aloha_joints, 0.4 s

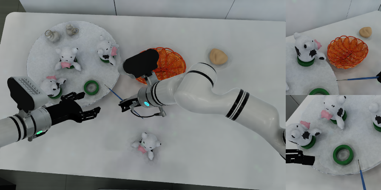R joints 59 101 -128 -76 -109 -58 205, 358 50 139, 12 50 -86, 56 -75 -35, 3. L joints 0 -109 81 103 113 77 -143, 349 152 167, 45 -60 -66, -68 -71 19, 62. Camera 148 -3 925, 29 0 -96, 1 -100 0
[-0.007, -1.907, 1.420, 1.800, 1.979, 1.344, -2.487, 0.99, 1.035, 1.758, -2.236, -1.324, -1.902, -1.008, 3.571, 0.04]

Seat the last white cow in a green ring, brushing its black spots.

[0.466, -2.114, 1.740, 1.923, 2.085, 1.099, -2.166, 1.00, 0.673, 1.637, -2.170, -1.363, -1.597, -0.874, 2.595, 0.00]
